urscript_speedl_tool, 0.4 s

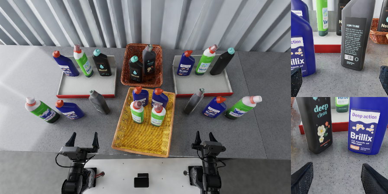R 306 835 194, 8 27 96, 99 5 -10, 59. L -292 812 183, 2 11 99, 100 -2 -2, 100. Camera 926, 1 90 44, 100 -1 0

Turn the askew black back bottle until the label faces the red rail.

speedl(in_tool([0.207, 0.036, 0.059, -0.18, -0.26, -0.28]), a=5) # right
rq_move(110) # right
speedl(in_tool([0.000, 0.000, 0.000, 0.00, 0.00, 0.00]), a=5) # left
rq_move(0) # left
